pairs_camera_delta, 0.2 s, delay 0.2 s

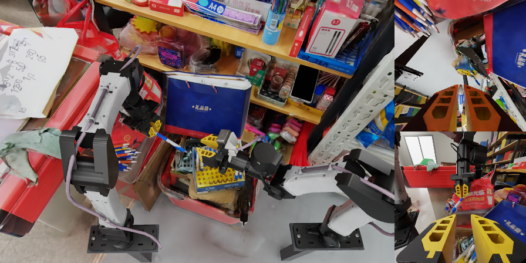R 15 42 845, -91 -35 21, 41 -81 42, 24. L -133 -3 906, 33 58 74, 60 -74 32, 7. Camera 959, 0 -49 -87

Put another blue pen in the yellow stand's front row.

R: position x=-1 y=-2 z=+2 rotation rx=-1.2 ry=-0.1 rz=+1.6 grip=-1 | L: position x=+4 y=+2 z=+6 rotation rx=-7.0 ry=-4.9 rz=-10.1 grip=-6
